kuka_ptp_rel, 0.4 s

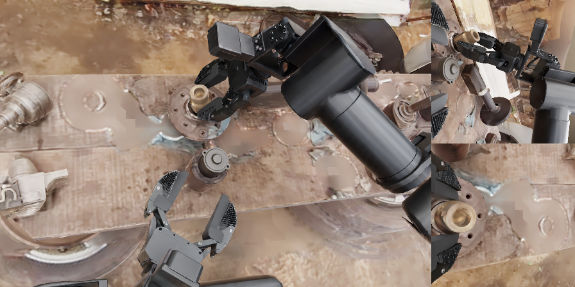R joints -44 -15 50 -83 23 44 73, 495 14 81, 3 45 -89, 100 -1 3, 46. L joints 143 119 70 -125 24 -21 54, 292 44 162, 83 -53 -18, -55 -83 -4, 67. Camera 149 197 713, 35 -29 -89, -11 -96 27

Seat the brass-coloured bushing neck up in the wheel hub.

R: PTP_REL {A1 3.99, A2 -3.32, A3 -5.39, A4 1.28, A5 -8.57, A6 -10.33, A7 -4.35}
R: GRIP(0.0)
L: GRIP(68.3)
